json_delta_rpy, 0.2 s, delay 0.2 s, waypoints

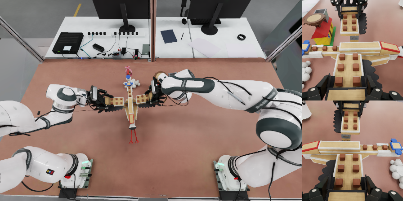R 426 40 232, -4 71 -70, 98 15 10, 71. L 395 286 234, 15 -74 -65, -99 -11 -10, 71. Camera 1 -1 1046, 44 1 -90, 1 -100 -1

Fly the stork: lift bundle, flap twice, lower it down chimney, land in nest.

{"right": {"position": {"x": 3.4, "y": 26.7, "z": 34.1}, "rotation": {"roll": -21.8, "pitch": -4.3, "yaw": -2.9}, "grip": 0.35}, "left": {"position": {"x": 10.7, "y": -22.6, "z": 33.9}, "rotation": {"roll": 22.7, "pitch": 1.4, "yaw": 4.0}, "grip": 0.35}}
